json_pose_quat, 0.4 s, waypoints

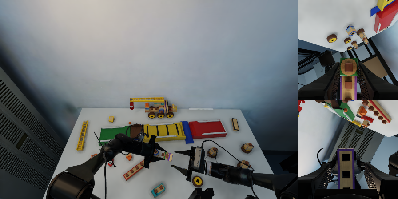R 177 -29 184, 33 93 -14, -87 24 -43, 56. L 201 30 179, 1 -84 -54, 86 -26 43, 30. Camera -112 80 872, 70 2 -72, 1 -100 -1
{"right": {"position": [0.177, -0.029, 0.184], "rotation": [0.607, -0.563, 0.502, 0.249], "gripper": 0.056}, "left": {"position": [0.201, 0.030, 0.179], "rotation": [0.419, 0.760, 0.439, -0.232], "gripper": 0.030}}

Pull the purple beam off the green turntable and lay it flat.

{"right": {"position": [0.185, -0.017, 0.184], "rotation": [0.612, -0.556, 0.507, 0.241], "gripper": 0.055}, "left": {"rotation": [0.421, 0.760, 0.435, -0.238], "gripper": 0.000}}
